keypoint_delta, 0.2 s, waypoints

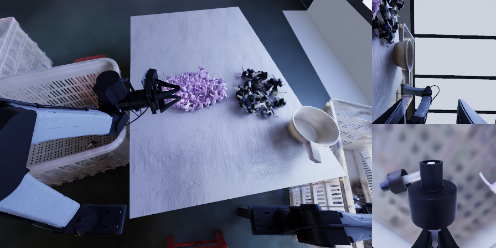R 723 873 -46, 5 100 4, 48 1 -88, 7. L -31 375 305, 98 1 21, 1 -100 2, 45. Camera 572, 0 89 46, 100 0 0

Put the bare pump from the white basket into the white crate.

R460545484508501477492499487 L500500499500495502500504502
